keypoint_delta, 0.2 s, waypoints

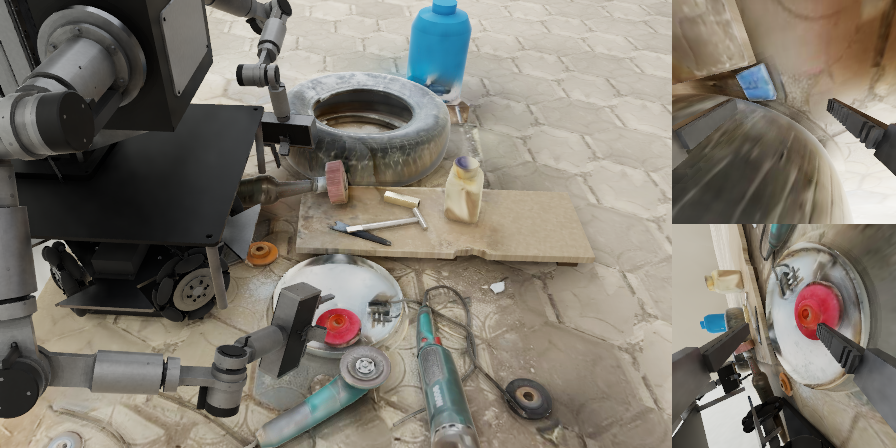R -22 856 735, 45 52 73, -28 85 -45, 68. L -118 888 1317, 11 98 17, -96 6 27, 92. Camera 970, 0 64 77, 100 0 0

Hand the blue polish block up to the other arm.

R500500500499504498501496502 L507510498500500502500500502
